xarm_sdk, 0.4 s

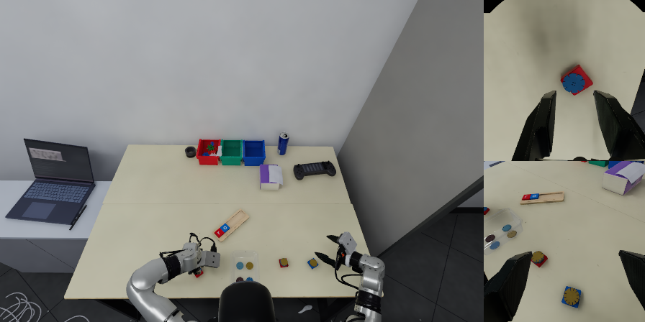R 289 -289 157, 60 68 -41, 71 -69 -11, 84. L 260 173 58, 4 -1 -100, -100 6 -4, 37. Camera -48 17 1029, 65 -2 -76, -3 -100 0
right.set_servo_cartesian([289.4, -289.0, 157.4, -165.3, -64.6, 32.4])
right.set_gripper_position(850)
left.set_servo_cartesian([260.1, 172.9, 57.9, -177.9, -0.5, -93.4])
left.set_gripper_position(375)

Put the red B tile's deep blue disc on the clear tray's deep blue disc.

right.set_servo_cartesian([289.5, -289.0, 157.5, -165.4, -64.6, 32.4])
left.set_servo_cartesian([260.4, 179.0, 33.8, -177.8, -0.4, -93.6])
left.set_gripper_position(364)
